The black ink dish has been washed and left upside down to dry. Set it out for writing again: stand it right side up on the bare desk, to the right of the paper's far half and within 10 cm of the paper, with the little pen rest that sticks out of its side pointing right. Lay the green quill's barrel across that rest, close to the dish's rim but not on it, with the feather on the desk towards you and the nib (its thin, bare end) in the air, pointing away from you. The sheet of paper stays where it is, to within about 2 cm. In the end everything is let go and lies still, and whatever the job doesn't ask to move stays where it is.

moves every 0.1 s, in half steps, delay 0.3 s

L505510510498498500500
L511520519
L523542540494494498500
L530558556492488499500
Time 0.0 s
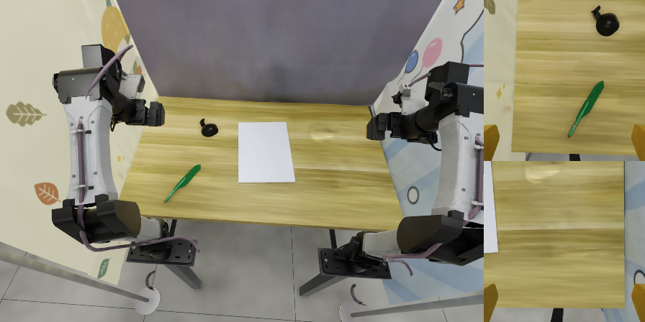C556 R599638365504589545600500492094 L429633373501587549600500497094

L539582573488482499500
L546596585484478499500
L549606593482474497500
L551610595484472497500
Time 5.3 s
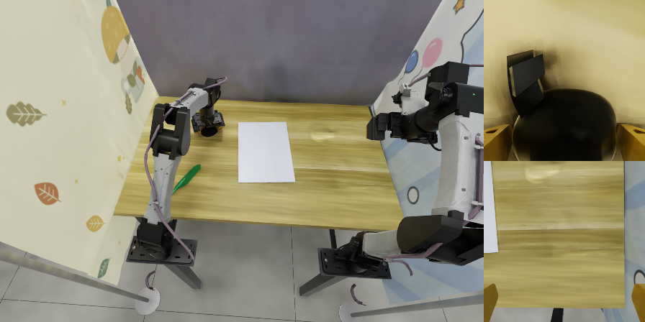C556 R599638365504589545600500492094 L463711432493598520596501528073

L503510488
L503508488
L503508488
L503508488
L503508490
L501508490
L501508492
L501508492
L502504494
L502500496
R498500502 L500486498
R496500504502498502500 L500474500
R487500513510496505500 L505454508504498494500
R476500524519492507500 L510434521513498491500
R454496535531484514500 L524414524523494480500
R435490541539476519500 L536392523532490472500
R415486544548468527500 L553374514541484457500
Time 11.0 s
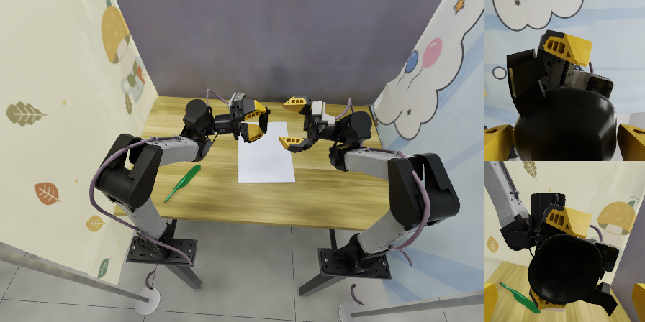C556 R525633372402483511516470594094 L516636376599488502488401497073

R480504503
R461508509
R449510518500502502500
R445508522
R448508524500508502500
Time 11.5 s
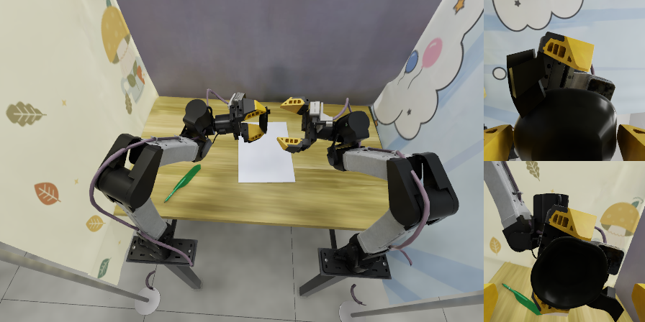C556 R524633371402483510515470594094 L516636376599488503488401497073

R462504523502510502500
R475502520504510502500
R489502519502510502495
R495502514500508500495
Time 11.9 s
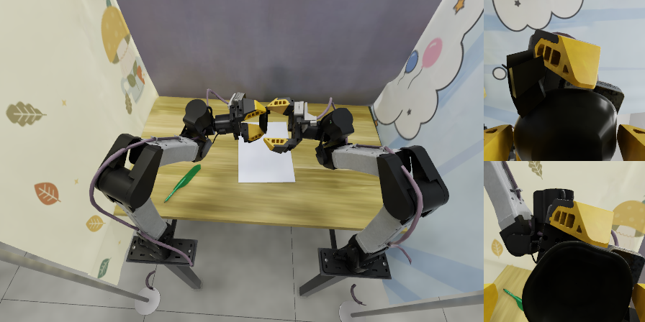C556 R514635372402483507511471595094 L516636376599487503488401497073

R499502512500506500492
R501502510500506500492
R501502508500506500492
R501502508500504500492
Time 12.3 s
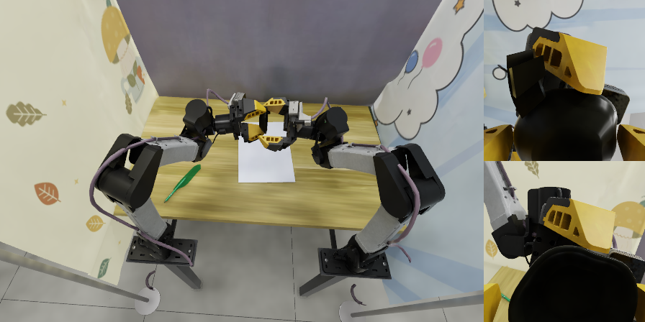C556 R511635373402482508513470594088 L516636376599487503488401497073

R500502506500504500492
R500502502500502500492
R500504500500500498492
R500504500500500498495
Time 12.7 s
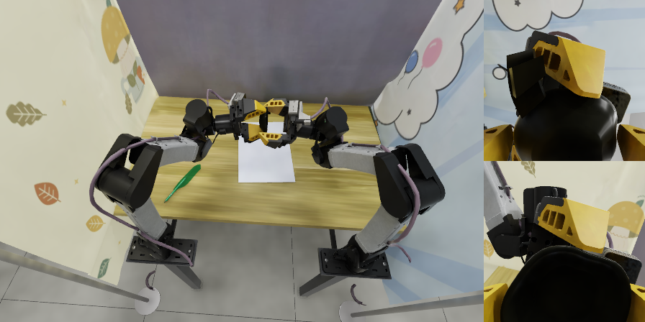C556 R511635374402482510516470594076 L516636376599488502488401497073

R500504500500500500495
R500502498500500500506
hold
hold
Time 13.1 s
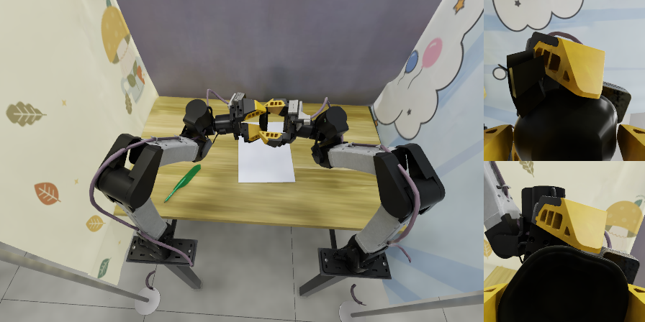C556 R511635375402482511516470594074 L516637376599488503488401497073

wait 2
L498500500498502500521
L498500500500502500521
L494502500500500500512
R502500498 L490504499
R508500499 L478508500
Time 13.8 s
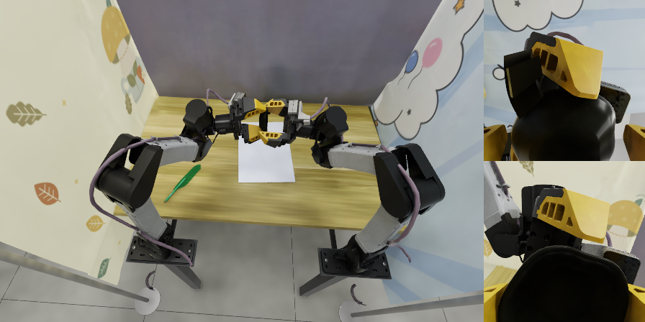C556 R511635375402482511516470594074 L516636376599487503488401497088

R514500499 L464510503
R523506510492506499500 L442524508498494504500
R530510520488510497500 L428538507498490506500
R541524545477520494500 L420554502503478512500
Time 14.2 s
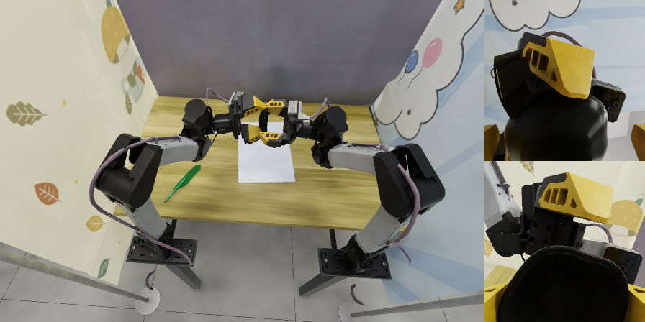C556 R511636375402483511516470594074 L515635376599486502486401495094

R549530563471530494500 L416564500509470517500
R554540582467542490500 L415576496520458527500
R557550596463550487500 L414582498531450534500
R564554604465552481500 L414586500537448543500
